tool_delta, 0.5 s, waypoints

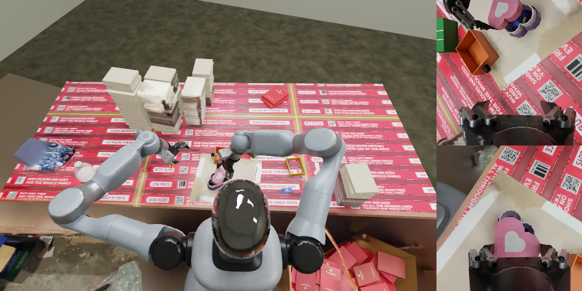R -8 1128 580, -34 94 -7, -41 -8 91, 76. L -193 1051 660, 36 87 35, -64 50 -59, 87. Camera 1192, -1 83 56, 100 2 0

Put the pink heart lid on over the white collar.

R522500509501501499459 L500500500500500500501
